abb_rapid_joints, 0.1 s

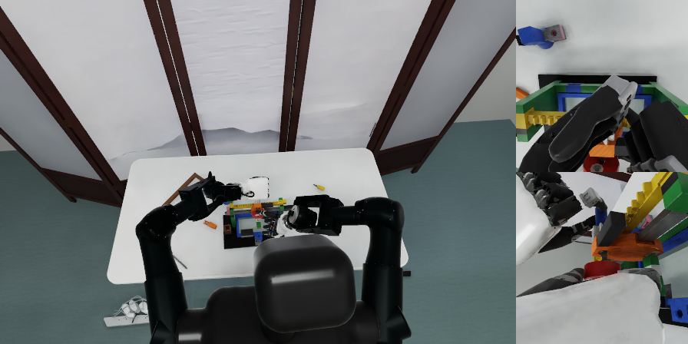R joints 103 -15 -22 92 100 -35 5, 418 24 154, 61 76 -20, 3 -27 -96, 42, tips -18 134 188, -13 186 188, -25 143 149, -46 148 144, -68 151 138. L joints -98 16 22 -62 119 13 -22, 501 30 154, 18 7 -98, 5 -100 -6, 15, tips 45 121 189, 45 178 194, 49 130 149, 69 134 140, 89 138 129. Camera -104 41 1182, 57 -2 -82, -4 -100 -1
T_ROB_R: MoveAbsJ [102.8,-14.8,-22.1,92.3,99.8,-35.2,5.1], vmax, fine, tool0;
T_ROB_R: g_MoveTo 41.5;
T_ROB_R: Set_thumb [-18.3,134.1,187.7];
T_ROB_R: Set_index [-13.0,185.7,188.3];
T_ROB_R: Set_middle [-25.0,142.7,149.1];
T_ROB_R: Set_ring [-46.4,147.7,143.6];
T_ROB_R: Set_little [-67.7,150.6,138.1];
T_ROB_L: MoveAbsJ [-97.7,16.1,22.4,-62.4,118.7,13.2,-21.7], vmax, fine, tool0;
T_ROB_L: g_MoveTo 14.8;
T_ROB_L: Set_thumb [44.7,121.3,188.6];
T_ROB_L: Set_index [45.5,178.4,194.4];
T_ROB_L: Set_middle [49.4,130.2,148.5];
T_ROB_L: Set_ring [69.3,134.3,140.1];
T_ROB_L: Set_little [89.4,137.9,129.4];

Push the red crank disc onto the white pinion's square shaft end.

T_ROB_R: MoveAbsJ [103.0,-14.4,-22.4,91.1,99.0,-35.3,3.6], vmax, fine, tool0;
T_ROB_R: g_MoveTo 0.0;
T_ROB_R: Set_thumb [-18.3,134.0,187.7];
T_ROB_L: g_MoveTo 0.0;
T_ROB_L: Set_thumb [44.6,121.1,188.7];
T_ROB_L: Set_index [45.5,178.0,194.4];
T_ROB_L: Set_middle [49.3,130.2,148.4];
